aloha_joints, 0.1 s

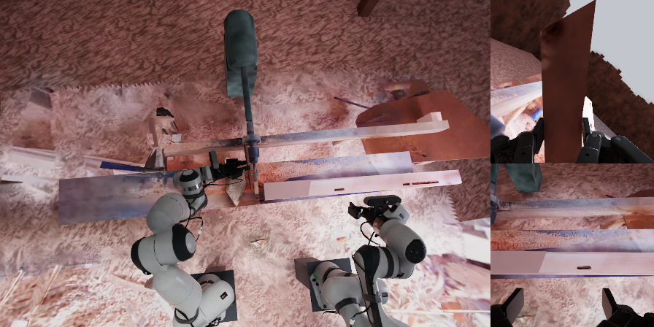R joints -7 -64 -5 -160 0 123 -10, 342 -359 396, 47 0 -88, -1 -100 0, 90. L joints 31 42 -30 -117 -81 108 111, 577 69 160, 15 -99 0, -73 -11 68, 46. Camera 320 181 1585, 18 -7 -98, -9 -99 6
[0.544, 0.731, -0.517, -2.043, -1.420, 1.887, 1.933, 0.52, -0.115, -1.122, -0.096, -2.795, -0.007, 2.142, -0.169, 1.00]

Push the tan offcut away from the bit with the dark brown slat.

[0.520, 0.801, -0.495, -1.976, -1.402, 1.889, 1.934, 0.07, -0.115, -1.122, -0.096, -2.795, -0.007, 2.142, -0.169, 1.00]
